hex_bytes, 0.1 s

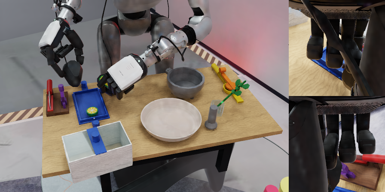R -241 569 876, 54 77 -35, -62 8 -78, 64, tips 7 70 201, -10 190 197, -14 78 131, -32 79 122, -51 87 115. L -110 647 866, -45 65 61, 83 6 56, 45, tips -53 -81 192, -71 -179 185, -50 -79 119, -66 -78 108, -83 -83 96. Camera 874, 0 62 79, 100 0 0

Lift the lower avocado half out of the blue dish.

8217D08478008008009208008008008008008008008008008008008008008008007D48DD7D98B682174DC32800800800800800800800800800800800800800800800
